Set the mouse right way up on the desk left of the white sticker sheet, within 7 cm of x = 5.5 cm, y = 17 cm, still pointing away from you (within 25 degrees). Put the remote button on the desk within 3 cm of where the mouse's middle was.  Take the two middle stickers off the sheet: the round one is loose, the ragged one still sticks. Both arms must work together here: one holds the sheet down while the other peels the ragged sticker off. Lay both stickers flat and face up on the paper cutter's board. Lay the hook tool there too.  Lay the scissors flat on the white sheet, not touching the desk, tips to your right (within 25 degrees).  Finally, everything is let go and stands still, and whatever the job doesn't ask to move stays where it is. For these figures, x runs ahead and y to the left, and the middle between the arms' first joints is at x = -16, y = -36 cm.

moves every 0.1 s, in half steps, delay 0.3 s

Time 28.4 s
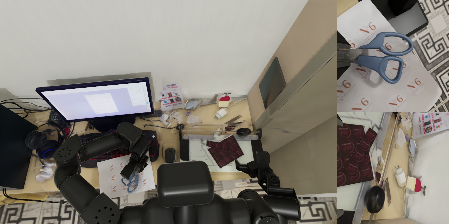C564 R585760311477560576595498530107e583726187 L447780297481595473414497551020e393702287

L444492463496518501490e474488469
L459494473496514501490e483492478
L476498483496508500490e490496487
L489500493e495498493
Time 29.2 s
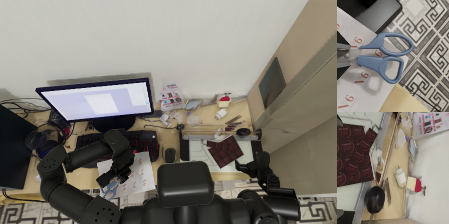C564 R585760311477560576595498530107e583726187 L427777285474593473429501570020e385699277

L498502498
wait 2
L498510498500516502490
L498518500500532500490
L502520498500538500490
L504520499500538500490e522504531
L504522499500540500490e524502531
L503516504500540500490
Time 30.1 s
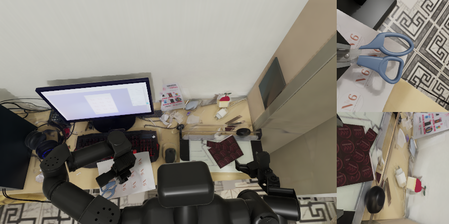C564 R585760311477560576595498530107e583726187 L426780285470593477440500580020e386700279

L504518502498538500490
L504522499498538500490
L503514506502540498490
L501514504502540498490
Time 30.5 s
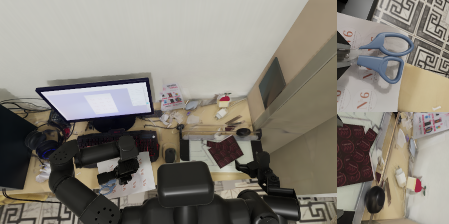C564 R585760311477560576595498530107e583726187 L427784284464592486464500593019e391701285

L502514502500540500490
L502516500500540502490e530482534
L504514500500524500490
L502510500500508500490
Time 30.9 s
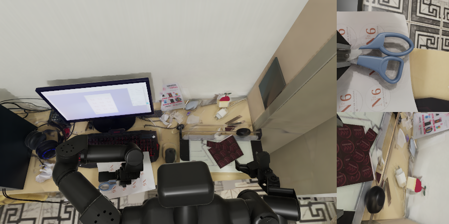C564 R585760311477560576595498530107e583726187 L427788285463593496490500600019e395698291

L500512500e514484516
L502514500e518478520
L497502506500502500514
L500500504500502500514
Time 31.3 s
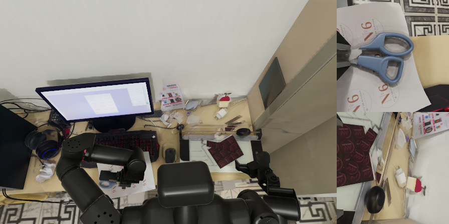C564 R585760311477560576595498530107e583726187 L427791284462593501504500600019e399696294

L500500502502502500511
hold
hold
hold
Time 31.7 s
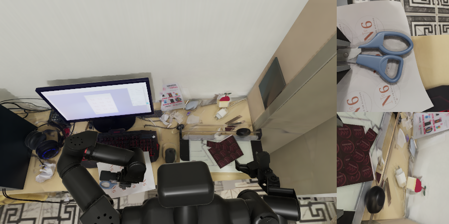C564 R585760311477560576595498530107e583726187 L427792285462593502505500600030e401694296

hold
L502488500
L502476500
L499478506e510460513
L503478508502486500540e514448516
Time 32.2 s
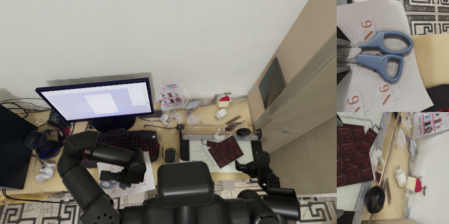C564 R585760311477560576595498530107e583726187 L427792284462593502505500600032e401693297

L502472512502474502540
L502478516504478502540
L502480514504476500540
L505476509502470500533e504452502
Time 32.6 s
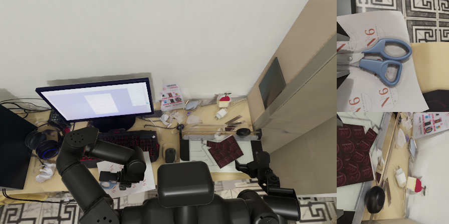C564 R585760311477560576595498530107e583726187 L428788283462593498498502600053e402687298

L502480512502476500519e508452503
L496488516504492502506
L497496508
hold
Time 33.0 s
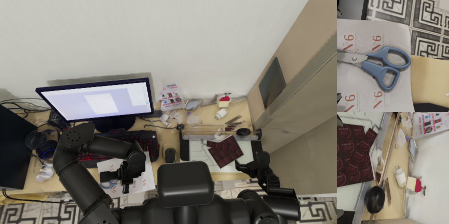C564 R585760311477560576595498530107e583726187 L429783284464593491479501598104e402680299

hold
hold
L504502502e498502500
L516506504503498494500e500504500
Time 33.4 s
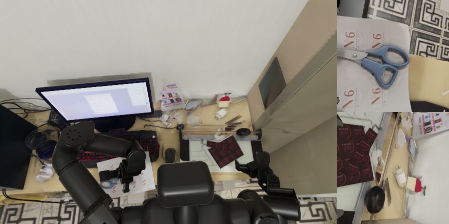C564 R585760311477560576595498530107e583726187 L429782286463593491477500597107e403677299

L533514508505494489500e500508500
L551520512510492485500e502514502
L567524514512488483500e505522505
L581526516513484479500e507526507
L594526522515482476500e509530507
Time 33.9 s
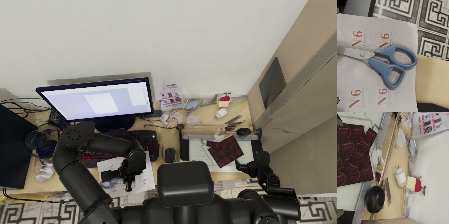C564 R585760311477560576595498530107e583726187 L432784286467594492475499597107e403678299

L603524527517478474500e509534505
L611520530518474472500e511538505
L615514532518468470500e511540505
L616506537518464470500e512544503
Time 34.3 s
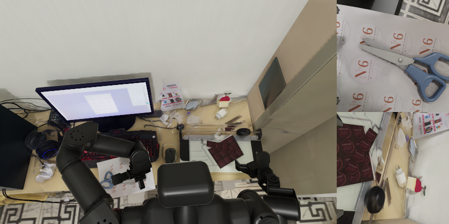C564 R585760311477560576595498530107e583726187 L451789292483599501462492592107e405683300

L612500542516460472500e512548501
L607496546514456471500e514550500
L599490547513452473500e514550498
L589486547511448475500e515552496
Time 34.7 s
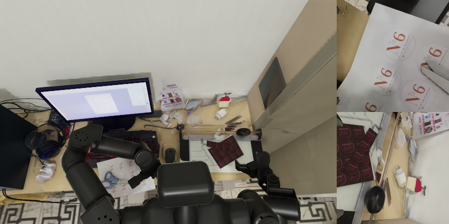C564 R585760311477560576595498530107e583726187 L474791300502599514438490578107e407691301

L577484548507444475500e515552494
L561482548505440478500e513552492
L545484546500438482500e514554488
L532488538496438481500e514552486
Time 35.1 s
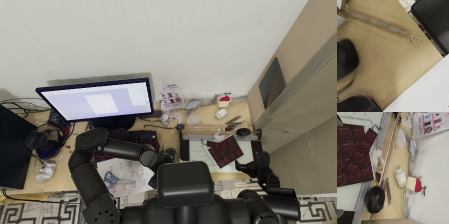C564 R585760311477560576595498530107e583726187 L493788311513595527413498549107e410701301

L518492532492438485500e512550483
L507496525490438487500e514550482
L500500518487438488500e512548481
L491508507481440490500e513546479
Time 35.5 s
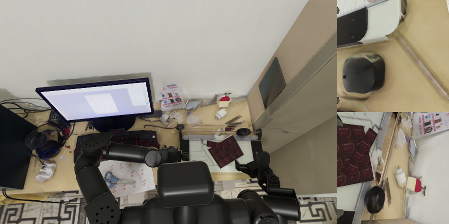C564 R585760311477560576595498530107e583726187 L500785321511594534401509505107e412711299

L488510501479442491500e513542479
L483512494479446493500e511540479
L484514486479450493500e511536479
L484514482478454495500e509534479
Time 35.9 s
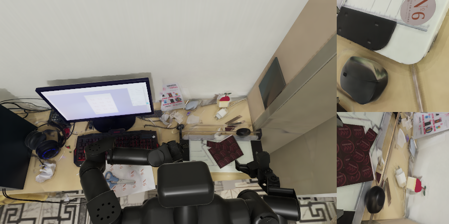C564 R585760311477560576595498530107e583726187 L499785325504596527409515460107e415720295

L487514478480460496500e510530481
L489514478480464496500e508526483
L491512479482470496500e506522485
L494508485486476496500e505516489
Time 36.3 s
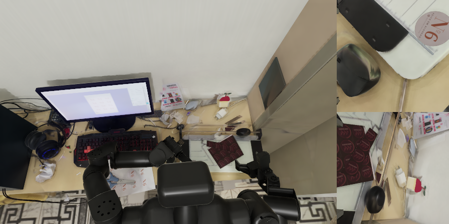C564 R585760311477560576595498530107e583726187 L495787322500599513430509429107e417727291

L496506487490482499500e505512491
L497504494494490499500e505508495
Le500504496
hold
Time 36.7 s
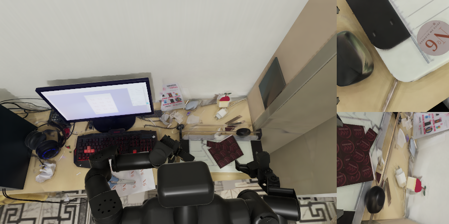C564 R585760311477560576595498530107e583726187 L493789319500600502446502416107e418730289

hold
hold
hold
L498500500500484500500
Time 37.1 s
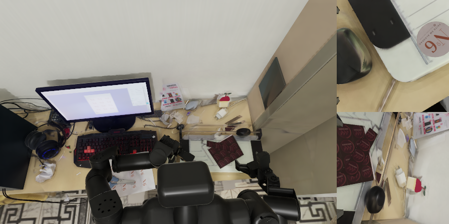C564 R585760311477560576595498530107e583726187 L493790318501600500448500415107e418731288

L498502500500468500500
L502502496500462500500
L503504494498462500500e526490521
L504504497498464500500e525484527
L501498506502466502500
L502504502502480500500
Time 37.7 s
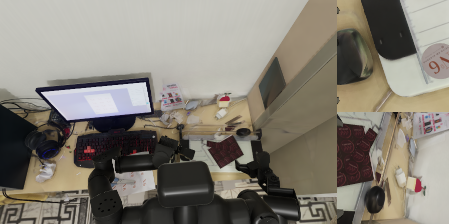C564 R585760311477560576595498530107e583726187 L492790318501600500470500405107e421733288

L502512498
L500516498
L500516498
L502520498e502502498
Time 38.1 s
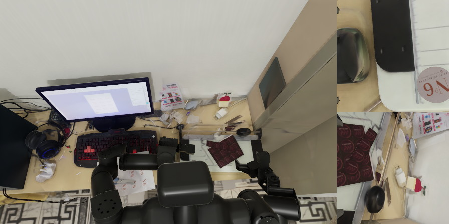C564 R585760311477560576595498530107e583726187 L492791318501600500489500401107e425731291

L502524498e502504496
L500524500
L500528496
L500518496498500500474
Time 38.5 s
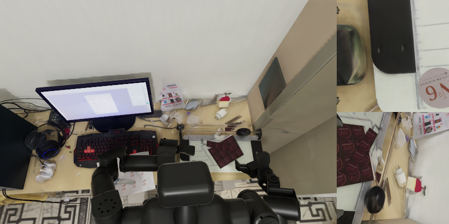C564 R585760311477560576595498530107e583726187 L492795318501600500489500401107e425733290

L502506496498500500474
L502500500500500500480
L502500500500500500489
L502500498500500500489
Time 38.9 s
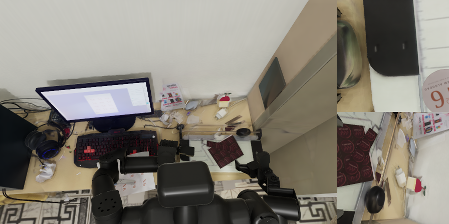C564 R585760311477560576595498530107e583726187 L492799318500600500489500401097e425735288

L502500498500502500489
L502488500
L500476500
L500468502
L500472504
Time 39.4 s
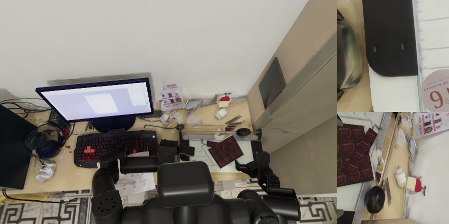C564 R585760311477560576595498530107e583726187 L492799318500600500488500401093e426734289

L500474504
L500472502
L500468504
L500472504
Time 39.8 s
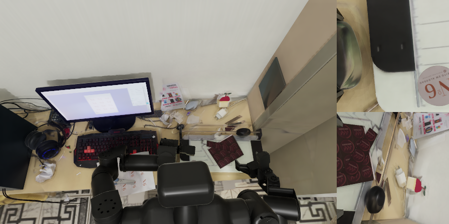C564 R585760311477560576595498530107e583726187 L493794318501600499488499401093e425732291

L500472504
L500472502e498476518
L500468504e498482514
L500472504
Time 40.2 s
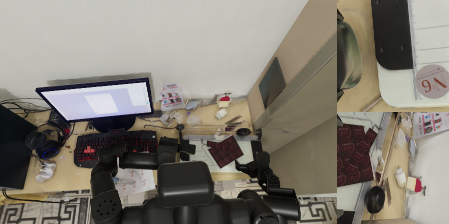C564 R585760311477560576595498530107e583726187 L493788318501600499488499401093e425728294

L500488502
L500496502
hold
hold
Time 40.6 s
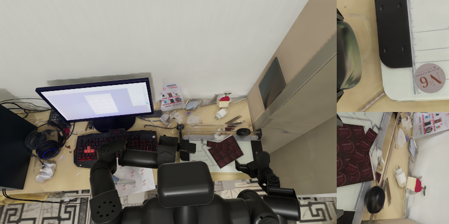C564 R585760311477560576595498530107e583726187 L492783318500600500488500401093e425725296

L494500503e496500500
L472504513503500506490e484494498
L440506529506502513490e468484498
L408508541507502521490e450470498
L379506551507502525490e436460494
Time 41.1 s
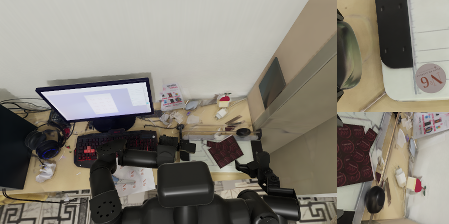C564 R585760311477560576595498530107e583726187 L491783319500600500488500401093e424724296

L352502556506502529490e423450486
L328494557506502533490e414442477
L308486551506500535490e409434467
L293478541504498533490e405428454
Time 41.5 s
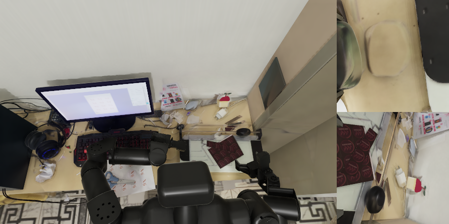C564 R585760311477560576595498530107e583726187 L476785325488599504485502401093e416720296

L285472524500496530490e405426438
L282464505497492526490e409428422
L287462482493490521490e415430409
L293464460492488515490e425436394
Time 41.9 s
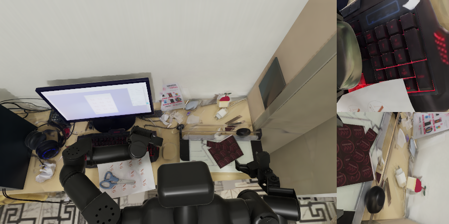C564 R585760311477560576595498530107e583726187 L434782335463593508482501402093e396706287

L312470438493486507490e436448381
L335478419494484499490e448460371
L363488402493482491490e462474366
L394500396494482485490e476488366
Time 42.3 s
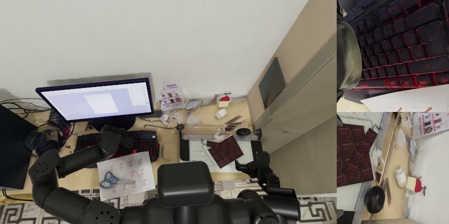C564 R585760311477560576595498530107e583726187 L393776330451587500487493401093e380693268

L424514396499484480490e490500370
L453526393501486474490e502512373
L483530407506486468490e513528379
L507530428510486469490e521534396
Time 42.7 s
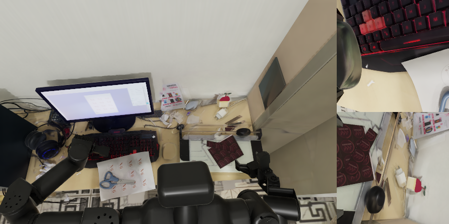C564 R585760311477560576595498530107e583726187 L369776311459591492495489401093e373689242

L522534438510488469490e527538411
L534532452512490469490e529538425
L536528466511492473490e530536437
L535522476511494479490e526532453
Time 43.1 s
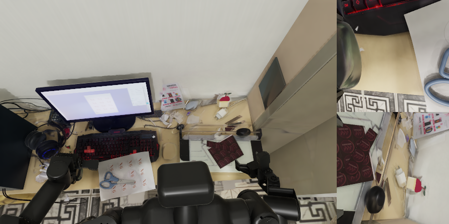C564 R585760311477560576595498530107e583726187 L367782293480598492501492400093e375693220

L530514486508494483490e520524466
L519508492505496489490e512514481
L506502499e505506493
hold
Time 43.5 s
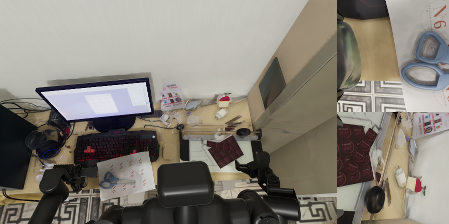C564 R585760311477560576595498530107e583726187 L374788286497600498505499400093e380699208

hold
hold
hold
R498500504e500504502
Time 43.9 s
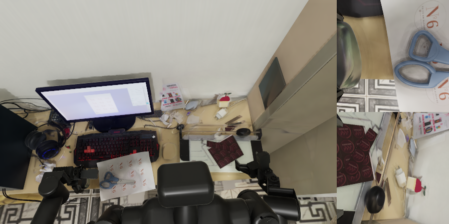C564 R585760311477560576595498530107e583727187 L375788285501600500506500400093e381701206

R490500515503496504500e499512510
R478500532509492507500e498526520
R468502546515490512500e496538532
R452502559518486514500e495548544
R439502571520480517500e495558558
R419496583522474517500e493566574
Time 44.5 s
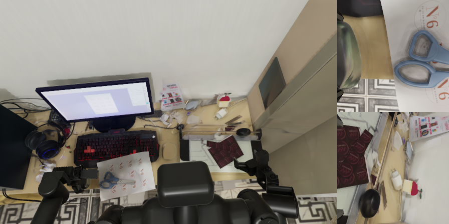C564 R582760315472556578594500534107e583730191 L375788285501600500506500400093e381701206

R402490591524470515500e491568588
R380484592526462515500e490564599
R360480589529456512500e488560609
R343474583532450506500e487554621
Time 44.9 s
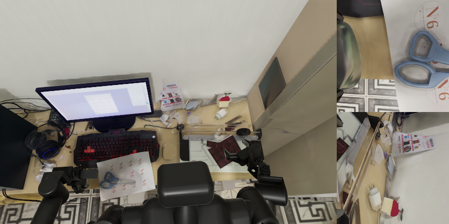C564 R569760329455541579588503548107e581741203 L375788285501600500506500400093e381701206

R326468571532444500500e484544631
R316466556533438494500e485532639
R310468537534434486500e484520645
R316478519535432476500e484506647
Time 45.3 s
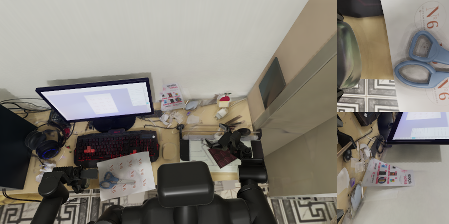C564 R540757345428523566567495574107e579752224 L375788285501600500506500400093e381701206

R329490501536430468500e482492645
R348506487535430460500e484478641
R375526480536432454500e485464635
R410542481537436446500e486454627
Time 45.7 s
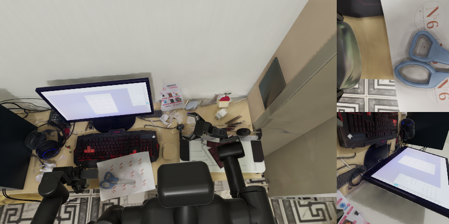C564 R503753350408523531523469592107e575755252 L375788285501600500506500400093e381701206

R449558490536440440500e487444617
R484564502534444436500e488438609
R518566518532452433500e490432597
R546560534532458435500e493432586
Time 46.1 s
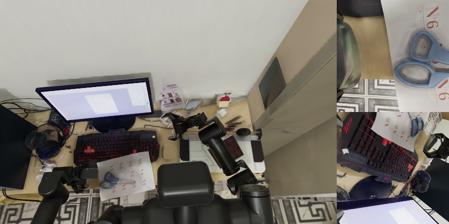C564 R481761346415552495465450579107e572749278 L375788285501600500506500400093e381701206

R571550547530464437500e495432574
R584536557526472439500e496434562
R587520559523478444500e496438552
R584508557518482452500e497446542
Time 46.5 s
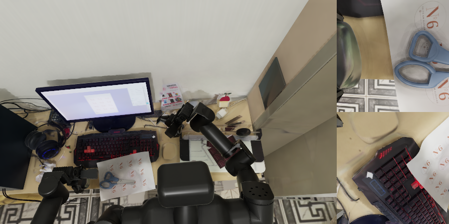C564 R486775349452587487421463548107e570736297 L375788285501600500506500400093e381701206

R574500550515488460500e496456532
R556496539512492471500e499468522
R534496522506496483500e501482512
R517498510503500492500e501492504
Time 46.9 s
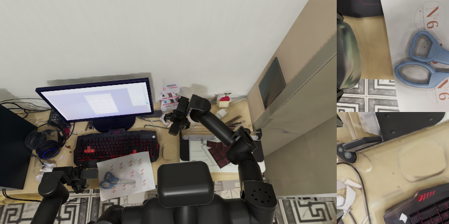C564 R503779360489599496405491531107e569725306 L375788285501600500506500400093e381701206

R506500503
hold
hold
hold
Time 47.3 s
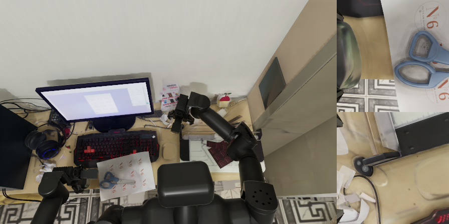C564 R509779364500600500404500529107e569721309 L375788285501600500506500400093e381701206

R500506502502484500465 L500504500
R500512502504468502465 L500508500
R502514502506462503473 L502512500
R501514504506462501491e498466518 L502512500
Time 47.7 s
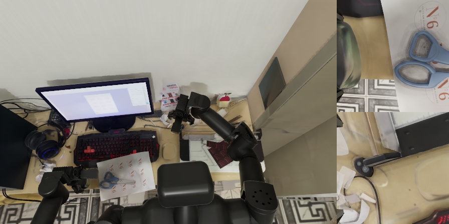C564 R509779364500600500404500529107e569721309 L375788285501600500506500400093e381701206

R501514504506464501500e494464519 L502512498
R507512507506464499500 L500512498
R505514505506462499500 L500512498
R500514504506462501500 L500512500
